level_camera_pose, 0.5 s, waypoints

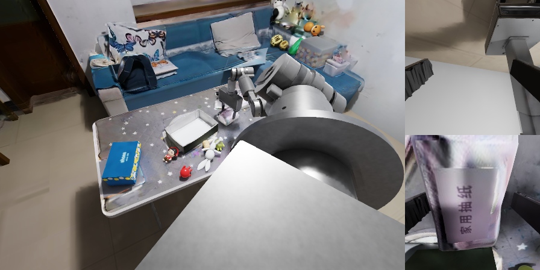R 165 872 969, 0 100 0, 63 0 -77, 96. L -701 757 -94, 58 68 -44, 61 0 80, 96. Base. Head -52 48. Camera 918, -1 75 66, 100 1 0
R541718492500600500563500423096 L325689226558568456561500580096 B500500500 E500500

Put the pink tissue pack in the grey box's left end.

R541721492500600500563500423096
